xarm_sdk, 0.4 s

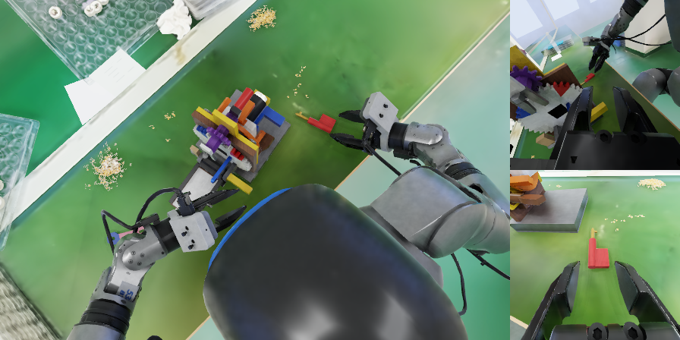R 141 -264 28, 79 35 -50, 33 -94 -13, 43. L 162 -13 144, -26 -94 -24, -89 33 -32, 25. Camera 91 14 765, 14 -13 -98, -69 -72 0
right.set_servo_cartesian([141.2, -264.1, 27.9, -165.7, -58.9, 6.9])
right.set_gripper_position(450)
left.set_servo_cartesian([161.6, -12.6, 144.5, -127.3, -66.4, -160.5])
left.set_gripper_position(260)

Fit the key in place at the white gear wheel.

right.set_servo_cartesian([156.0, -259.1, 13.5, -166.3, -58.9, 7.3])
right.set_gripper_position(445)
left.set_servo_cartesian([161.6, -12.7, 144.5, -127.1, -66.4, -160.7])
left.set_gripper_position(258)
